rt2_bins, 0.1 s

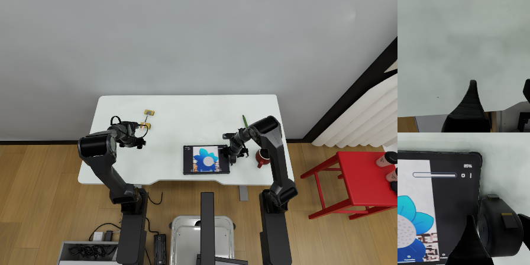R 267 -164 38, 4 -1 -100, 2 -100 1, 55. L 278 344 155, 16 1 -99, -10 -99 -2, 60. Camera -194 20 1196, 46 0 -89, 0 -100 0

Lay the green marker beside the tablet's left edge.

0 128 128 128 128 128 128 113 128 128 128 128 128 128 102
